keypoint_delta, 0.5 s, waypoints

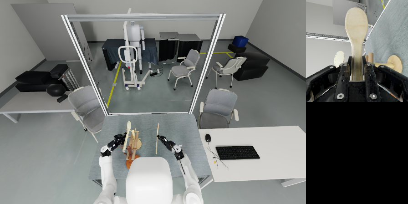R 46 998 554, -70 19 69, 24 97 -3, 22. L -241 970 564, 76 -26 60, 34 94 -2, 22. Camera 1278, 0 71 71, 100 0 0

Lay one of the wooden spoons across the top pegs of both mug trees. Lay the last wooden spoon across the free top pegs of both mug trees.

R381490490512441499484399501 L508512500510526499490474501
